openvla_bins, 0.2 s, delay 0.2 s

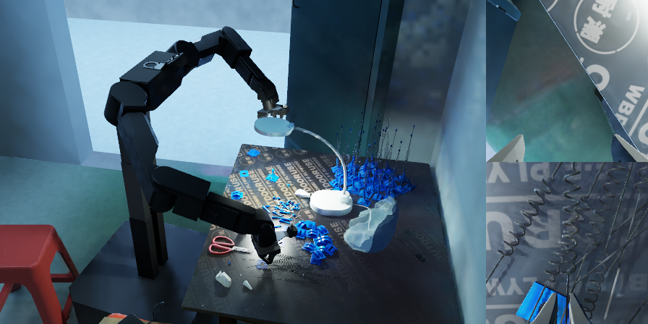R 82 313 1629, 15 79 60, 31 54 -79, 8. L 133 -150 2223, 19 90 39, -71 40 -58, 59. Camera 1204, 0 -83 -56

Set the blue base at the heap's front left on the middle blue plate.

128 129 130 128 128 128 19 128 128 128 128 128 128 153
